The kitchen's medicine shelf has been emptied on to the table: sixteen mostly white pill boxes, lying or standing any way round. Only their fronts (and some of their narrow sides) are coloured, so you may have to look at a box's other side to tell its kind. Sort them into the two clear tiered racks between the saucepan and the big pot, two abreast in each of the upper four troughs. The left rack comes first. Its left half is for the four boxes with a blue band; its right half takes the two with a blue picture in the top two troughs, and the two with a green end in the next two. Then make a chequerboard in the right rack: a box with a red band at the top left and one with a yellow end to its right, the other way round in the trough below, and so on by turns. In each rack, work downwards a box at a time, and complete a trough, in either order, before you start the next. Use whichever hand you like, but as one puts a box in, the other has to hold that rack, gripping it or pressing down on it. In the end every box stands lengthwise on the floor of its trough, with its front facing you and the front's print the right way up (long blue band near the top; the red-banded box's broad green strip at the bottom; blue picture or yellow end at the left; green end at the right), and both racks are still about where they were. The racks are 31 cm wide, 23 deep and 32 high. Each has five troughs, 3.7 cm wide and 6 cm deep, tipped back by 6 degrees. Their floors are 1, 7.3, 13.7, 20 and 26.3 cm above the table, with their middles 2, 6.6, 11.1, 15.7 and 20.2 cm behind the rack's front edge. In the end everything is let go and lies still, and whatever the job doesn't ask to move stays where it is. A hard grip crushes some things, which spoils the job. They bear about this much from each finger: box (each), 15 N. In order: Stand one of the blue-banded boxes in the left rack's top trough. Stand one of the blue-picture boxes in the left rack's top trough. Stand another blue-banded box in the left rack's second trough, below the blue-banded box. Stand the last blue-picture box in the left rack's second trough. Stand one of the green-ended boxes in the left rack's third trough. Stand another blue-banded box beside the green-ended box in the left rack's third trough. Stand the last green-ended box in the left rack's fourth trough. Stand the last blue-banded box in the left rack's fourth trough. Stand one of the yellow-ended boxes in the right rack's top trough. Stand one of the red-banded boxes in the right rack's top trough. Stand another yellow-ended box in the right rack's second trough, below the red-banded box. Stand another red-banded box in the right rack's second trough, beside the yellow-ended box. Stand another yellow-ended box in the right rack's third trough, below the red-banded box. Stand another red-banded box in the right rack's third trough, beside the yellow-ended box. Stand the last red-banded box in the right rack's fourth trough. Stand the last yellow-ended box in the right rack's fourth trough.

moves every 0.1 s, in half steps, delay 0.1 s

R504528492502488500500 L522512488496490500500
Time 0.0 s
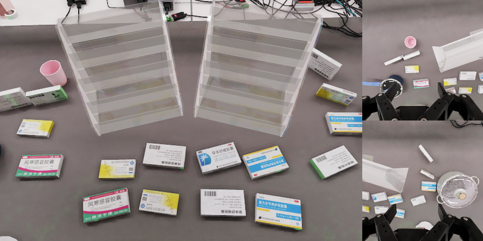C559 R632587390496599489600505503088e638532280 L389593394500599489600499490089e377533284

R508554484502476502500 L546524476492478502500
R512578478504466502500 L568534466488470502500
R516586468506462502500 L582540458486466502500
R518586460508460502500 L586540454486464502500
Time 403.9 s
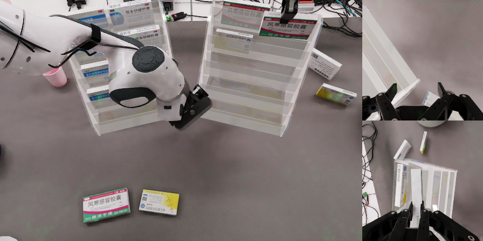C559 R569615397511598515477517404018e624534284 L508686369528594519423534446088e401563318

R506508502506512496500
R504506500504506496500
R502504500504504496500
R502504500504504496500
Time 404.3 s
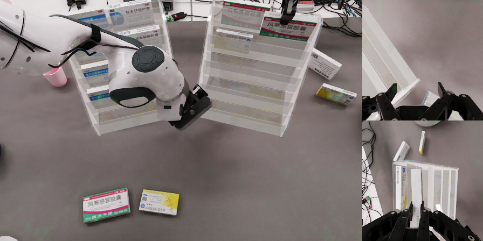C559 R569615397511598516473518405018e624534284 L508686369528594519423534446088e401563318

R502504500504504496500
hold
hold
hold
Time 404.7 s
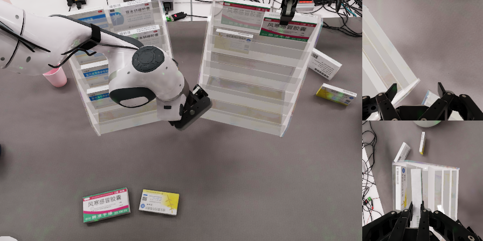C559 R570616397513598517472520406018e624534284 L508686369528594519423534446088e401563318

hold
hold
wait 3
R500502500492506492500 L500506500
R500504500486512486500 L500512500
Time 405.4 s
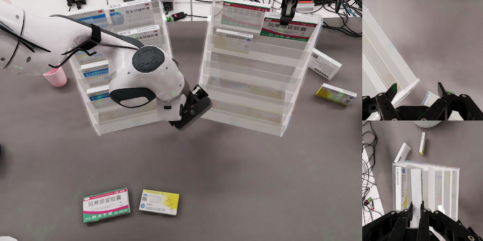C559 R570616397514598517472521406018e624534284 L508687369528594519423534446088e401563318

R498504502486510488500 L502516498
R490502510490506492500 L504518498
R490504516494504496500 L504520498
R492504514494502498500 L506522498
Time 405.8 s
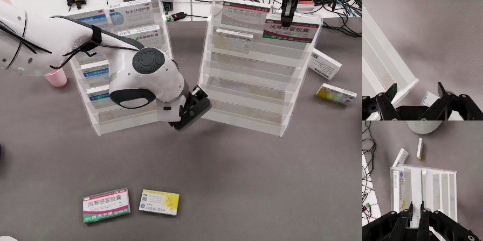C559 R571616396519597513469519407018e623535286 L508688369527594520423534446088e401563318

R494516510494502498500 L506524498
R494528508 L508528498
R492540508 L508524498
R492546506 L510522498
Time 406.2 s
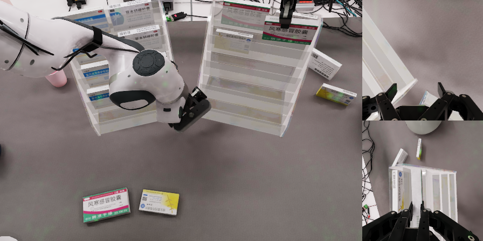C559 R571619396520597511469517407018e622536287 L507689369527594520423534446088e402563318

R492546506 L510520498
R492542506 L508520498
R492536504 L508520498
R494524504 L508520498
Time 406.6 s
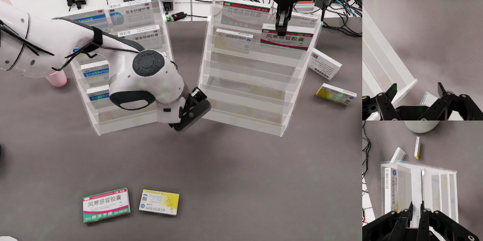C559 R570625396520597510468516407018e621537289 L507689369527594520423534446088e402563318

R494518504 L508520498
R494518504 L506520498
R494520504 L506520500
R494524504 L504518500
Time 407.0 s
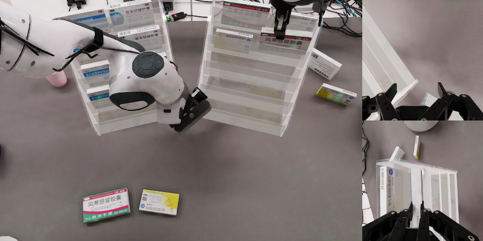C559 R570628395520597510468516407018e621537290 L508689369528594521423535446089e402564318

R494524504 L504518500
R494518506 L504518500
R494512506 L504518500
R494508506 L504518500
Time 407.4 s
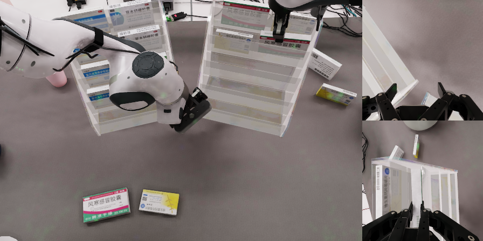C559 R570630395521597510468516406018e621538290 L508689369528594521423535446089e402564318

R496506506 L504518500
R496506506 L504518500
R496506504 L504518500
R498504504 L504518500
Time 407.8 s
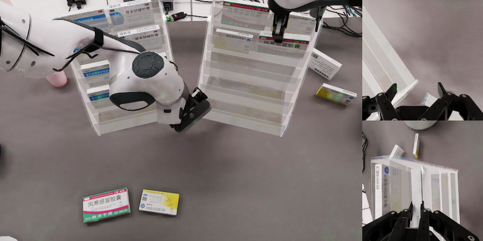C559 R570630396520597510468516407018e621538290 L508689369528594521423535446089e402564318

L504518500
L504518500
L504518500
L504518500
R500498500500500500507 L504518500
R500498500500500500507 L504518500
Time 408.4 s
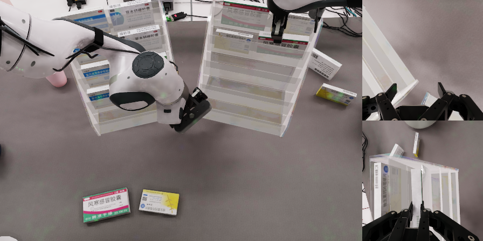C559 R570631396520597511468517407018e621538290 L508689369528594521423535446089e402564318

R500498500500500500507 L504518500
L502518500
L502518500
L502518500
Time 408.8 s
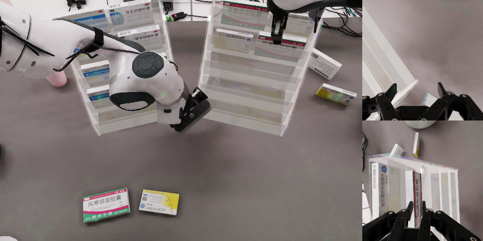C559 R569631396520597511469517407025e621538290 L508689369528594521423535446089e402564318

L502518500
L502518500
L502518500
L502518500
L502518500
L502518500
R502462492 L502518500
R504426482 L502518500
R528426464500502502500 L502518500
R548440446498502504500 L502518500
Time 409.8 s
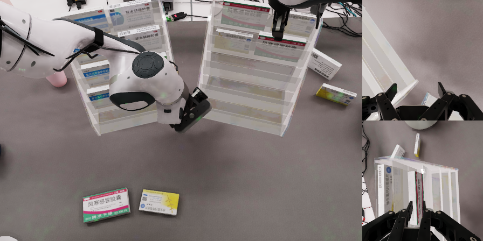C559 R570625396520597512468518407025e622536288 L508689369528594521423535446089e402564318

R566470432496502506500 L502518500
R576498422492500508500 L502518500
R578514418492500508500 L502518500
R576522422494500510500 L502518500
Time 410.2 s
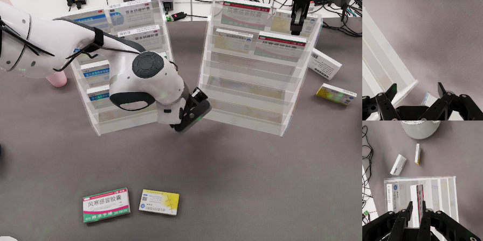C559 R581620390520597511465518408025e626533279 L508689369528594521423535446089e402564318

R574528428496500512500 L502518500
R574532434496498514500 L502518500
R572538442496498514500 L502518500
R572542448496500514500 L502518500
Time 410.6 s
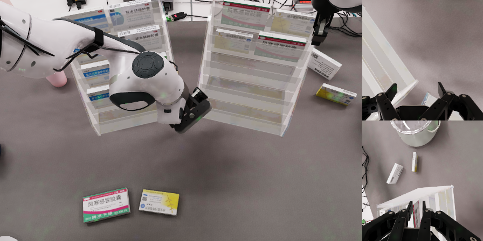C559 R592623384519598511464517408025e631530272 L508689369528594521423535446089e402564318

R568550458496500512500 L502518500
R564554464496500512500 L502518500
R560560474496500514500 L502518500
R558562480496500514500 L502518500
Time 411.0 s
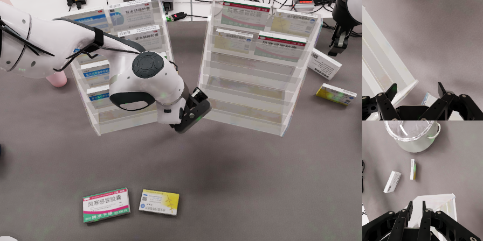C559 R604630381517598510462516409025e634529267 L508689369528594521423535446089e402564318

R556564486496500514500 L502518500
R552564492496500514500 L502518500
R546568498498500514500 L502518500
R542572506496500514500 L502518500
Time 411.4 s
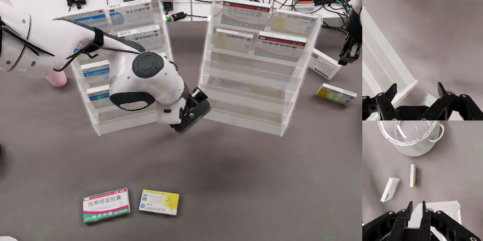C559 R615639381514599509460514409025e635529267 L508689369528594521423535446089e402564318

R540576512496500512500 L502518500
R540580516496502512500 L502518500
R538582520496502512500 L502518500
R538582520496502512500 L502518500
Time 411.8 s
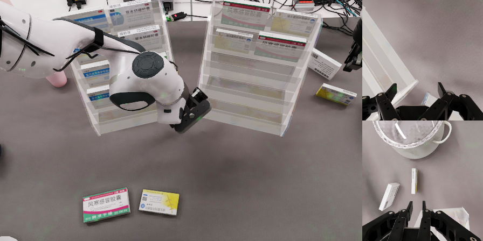C559 R625650384511599509458512410025e636530273 L508689369528594521423535446089e402564318

R538582520496502512500 L502518500
R538582520496502512500 L502518500
R522560514496500510500 L502518500
R518556512498500510500 L502518500
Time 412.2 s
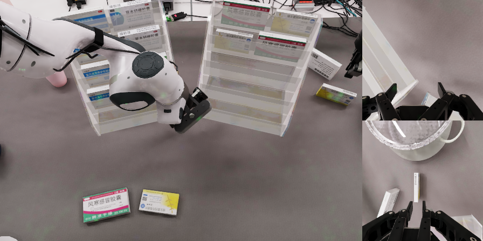C559 R631660387509599507457510410025e636532280 L508689369528594521423535446089e402564318

R514548514498500510500 L502518500
R514546514498500510500 L502518500
R510536512498500508500 L502518500
R506534512498500508500 L502518500
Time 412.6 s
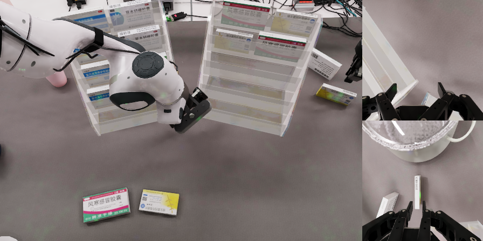C559 R635667388507600507456509411025e637534286 L508689369528594521423535446089e402564318

R502532512498500508500 L502518500
R500530512498500508500 L502518500
R502528510500500506500 L502518500
R502528510500500506500 L502518500
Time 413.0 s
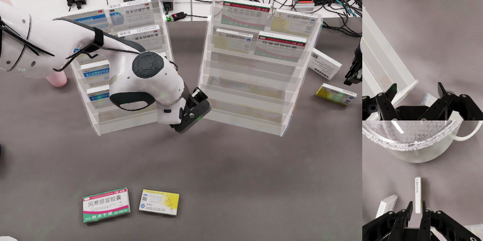C559 R636671389506600506456508411025e637535289 L508689369528594521423535446089e402564318

R502526510500500506500 L502518500
R502526508498500506500 L502518500
R500524508498500506500 L502518500
R498518508498500506500 L502518500
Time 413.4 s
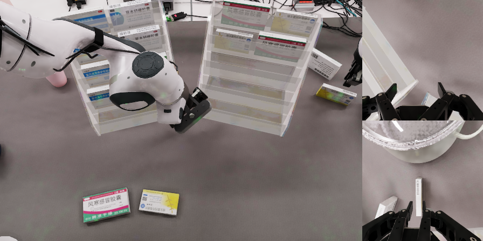C559 R637673389506600506455508411025e637536291 L508689369528594521423535446089e402564318

R496514508500500506500 L502518500
R496510508500500506500 L502518500
R496508506500500506500 L502518500
R496506504500500506500 L502518500
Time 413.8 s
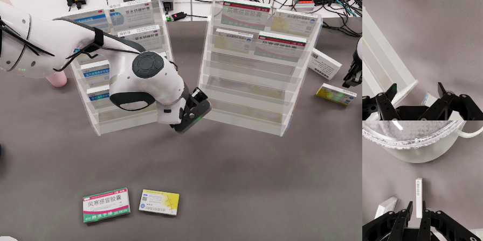C559 R637675389506600506455508411025e637537292 L508689369528594521423535446089e402564318

R496506504500500506500 L502518500
R498506504 L502518500
R498506504 L502518500
R498504502 L502518500
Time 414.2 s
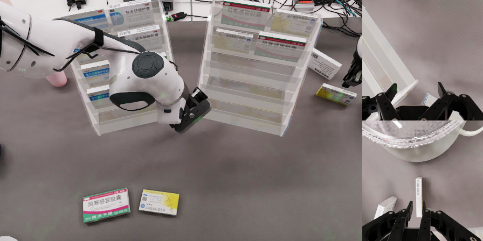C559 R637675390503600506455507411025e637537292 L508689369528594521423535446089e402564318

L502518500
L502518500
L502518500
L502518500
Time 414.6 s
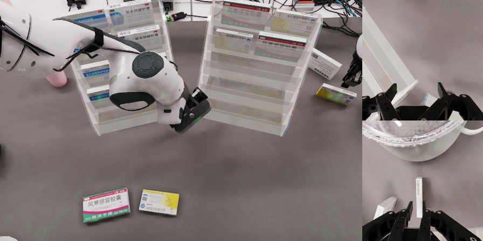C559 R637676390503600506455507411025e637537293 L508689369528594521423535446089e402564318

L502518500
L502518500
L502518500
L502518500
L502518500
L502518500
L502518500
R502516500500500500525 L502518500
R502532502500500500525 L502518500
R502532502500500500524 L502518500
R502542500500498500511 L502518500
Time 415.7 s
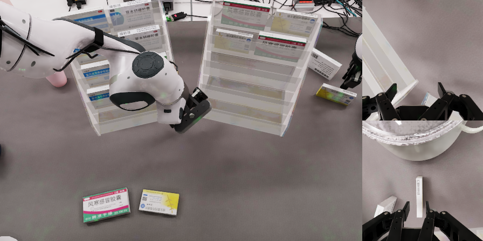C559 R637677390503600506455507411044e637538294 L508689369528594521423535446089e402564318

R502544502 L502518500
R502542502 L502518500
R502532500 L502518500
R502528502 L502518500
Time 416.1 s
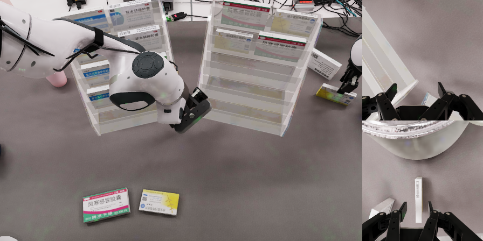C559 R637683390503600506455507411050e636539297 L508689369528594521423535446089e402564318

R502524502 L502518500
R502524502 L502518500
R502524504 L502518500
R502526504 L502518500
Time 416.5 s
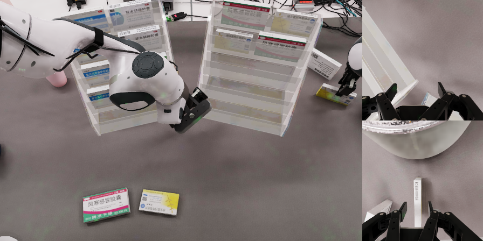C559 R637685390503600506455507411050e636541299 L508689369528594521423535446089e402564318

R502526504 L502518500
R502520504 L502518500
R502514504 L502518500
R502508504 L502518500
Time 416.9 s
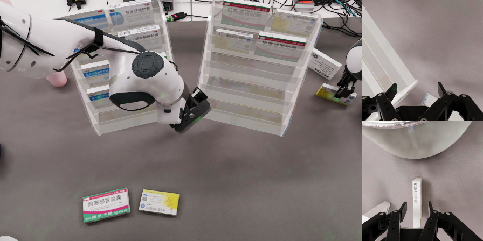C559 R637688390503600506455507411050e636542301 L508689369528594521423535446089e402564318

R502506504 L502518500
R502504504 L502518500
R502504502 L502518500
R502504502 L502518500
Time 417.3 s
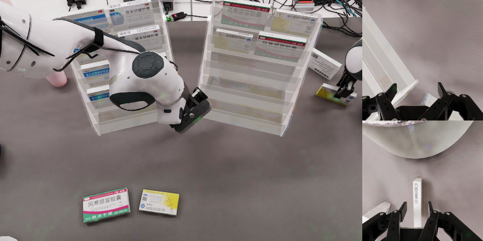C559 R637688391503600506456507411050e636542302 L508689369528594521423535446089e402564318

L502518500
L502518500
L502518500
L502518500
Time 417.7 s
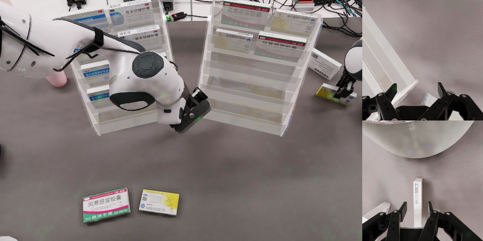C559 R638689391503600506456507411050e636542302 L508689369528594521423535446089e402564318

L502518500
L502518500
L502518500
L502518500
L502518500
R498498498500500500463 L502518500
R498498498500500500463 L502518500
R498498498500500500465 L502518500
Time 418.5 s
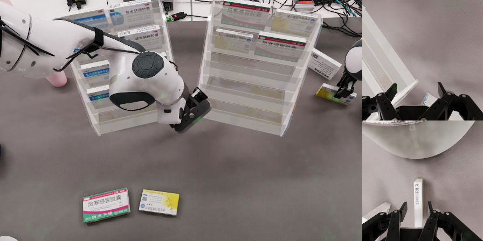C559 R638689391503600506456507411041e636542302 L508689369528594521423535446089e402564318

R498498498500500500480 L502518500
R498498498500500500495 L502518500
L502518500
L502518500
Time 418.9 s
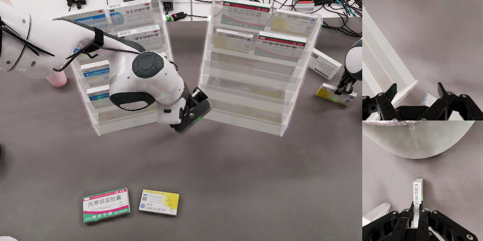C559 R637689391503600506456507411013e636542302 L508689369528594521423535446089e402564318

L502518500
L502518500
L502518500
L502518500
L502518500
L502518500
L502518500
L502518500
L502518500
L502518500
L502518500
R500478498 L502518500
R498456498 L502518500
R490424490502498498500 L502518500
R482398480502498498500 L502518500
R464380462504496498500 L502518500
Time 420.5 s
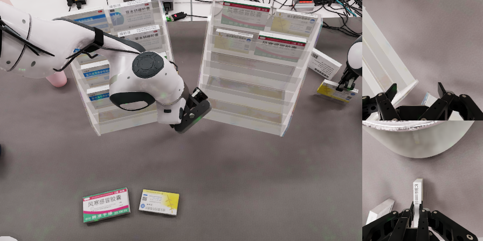C559 R637683392503600508456508411013e636540298 L508689369528594521423535446089e402564318

R450370446504496496500 L502518500
R438372432504496496500 L502518500
R434374426502496494500 L502518500
R432382424502494494500 L502518500
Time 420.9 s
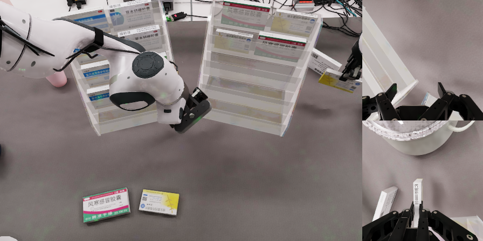C559 R627662386502599511458510410013e636532280 L508689369528594521423535446089e402564318

R434386426504494494500 L502518500
R434390426504496494500 L502518500
R434394428504496494500 L502518500
R432394430504496492500 L502518500
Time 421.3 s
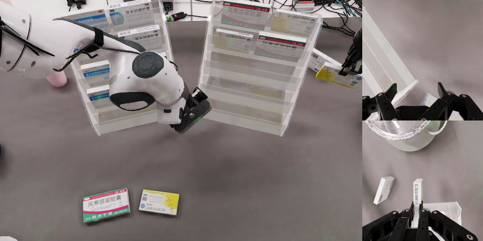C559 R615644376502599512461512409013e637529262 L508689369528594521423535446089e402564318

R428396434506496492500 L502518500
R422396440506498494500 L502518500
R418398446506498494500 L502518500
R412404460504498496500 L502518500
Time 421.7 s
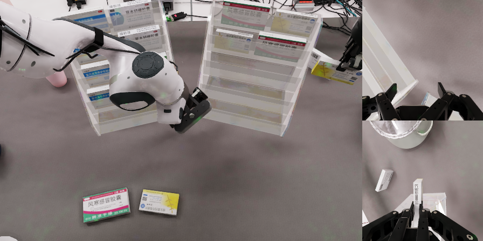C559 R603629367504599516464516408013e637529248 L508689369528594521423535446089e402564318

R406408474504498496500 L502518500
R406426496502498498500 L502518500
R410442512502498498500 L502518500
R414466532500498498500 L502518500
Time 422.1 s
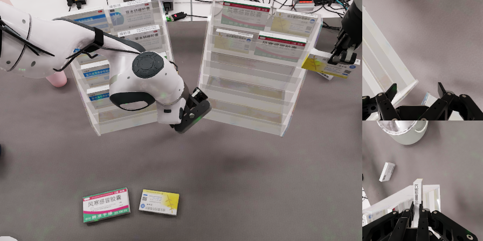C559 R589616363506598520467521408013e637530243 L508689369528594521423535446089e402564318

R416482546500498498500 L502518500
R420508562 L502518500
R428526574498498496500 L502518500
R442546582500498496500 L502518500
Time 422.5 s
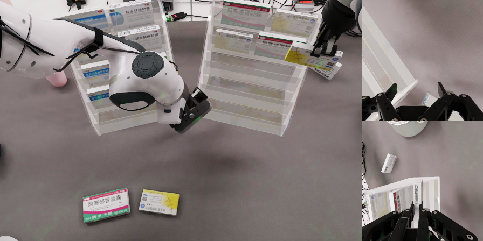C559 R578615366506598521468522408013e634529249 L508689369528594521423535446089e402564318

R454560588502496496500 L502518500
R468566582504498496500 L502518500
R480562572504498496500 L502518500
R486552562 L502518500
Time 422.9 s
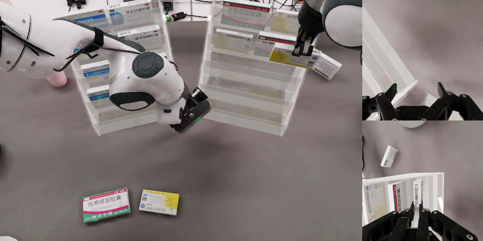C559 R574623374506597522471523407013e631529259 L508689369528594521423535446089e402564318

R490532548 L502518500
R492524542504500498500 L502518500
R494520540506500498500 L502518500
R496520538506500498500 L502518500
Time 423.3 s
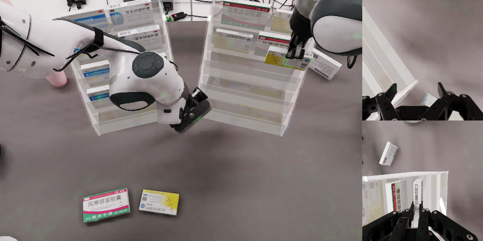C559 R573629379506597522472523407013e630529266 L508689369528594521423535446089e402564318

R496522536 L502518500
R496524532 L502518500
R496524532504500496500 L502518500
R498524532 L502518500
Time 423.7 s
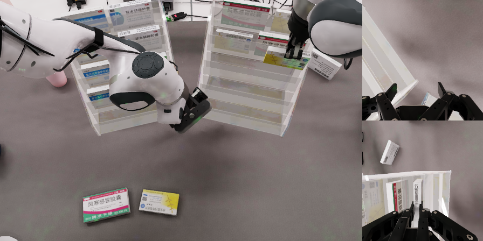C559 R573631381506597523472524407013e629530268 L508689369528594521423535446089e402564318

R496522530 L502518500
R496518528 L502518500
R496512524 L502518500
R496508524 L502518500
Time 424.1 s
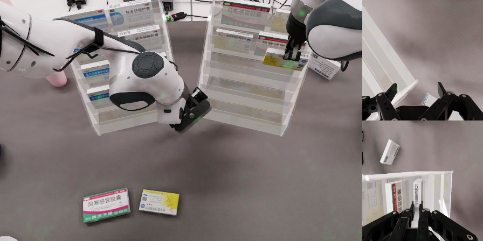C559 R574633381507597523473524407013e629530269 L508689369528594521423535446089e402564318

R496506522 L502518500
R494506522 L502518500
R494506522 L502518500
R494506520 L502518500
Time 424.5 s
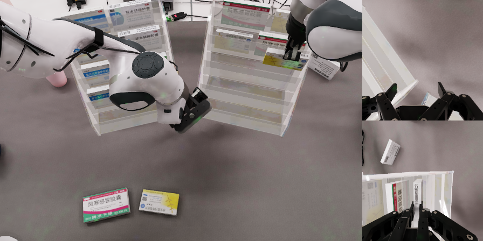C559 R574634382508597524473526407013e629530270 L508689369528594521423535446089e402564318

R494504516 L502518500
R496502510 L502518500
R498500506 L502518500
L502518500
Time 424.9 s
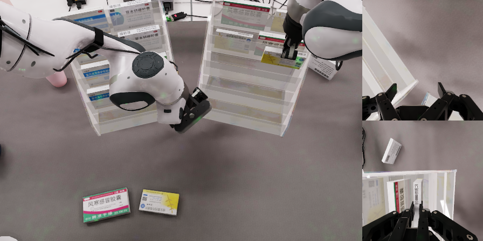C559 R573634385508597525472526407013e628530272 L508689369528594521423535446089e402564318

R502496498 L502518500
R502496496 L502518500
R502498496 L502518500
R504498496 L502518500
R504498496 L502518500
R504498496 L502518500
R504498496 L502518500
R504498496 L502518500
R504498496 L502518500
R504498496 L502518500
R502498496 L502518500
R502498496 L502518500
R502498494 L502518500
R502500494 L502518500
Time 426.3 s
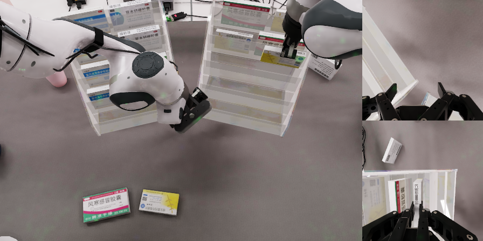C559 R573634385508597525472526408013e628531272 L508689369528594521423535446089e402564318

R502502494 L502518500
R502502494 L502518500
R502502496 L502518500
R504504498504498500500 L502518500
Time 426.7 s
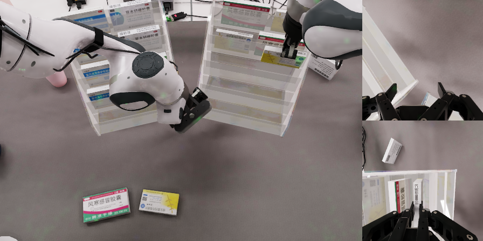C559 R573634384508597525472526408013e628530272 L508689369528594521423535446089e402564318

R504506500508496500500 L502518500
R504518502508498500500 L502518500
R500530502506498502500 L502518500
R496540502 L502518500
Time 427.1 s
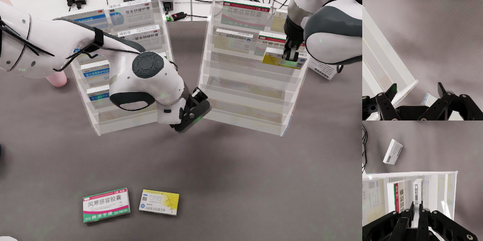C559 R574636384509596527474528408013e628530271 L508689369528594521423535446089e402564318

R494544506 L502518500
R492544508 L502518500
R490544512 L502518500
R488540514 L502518500
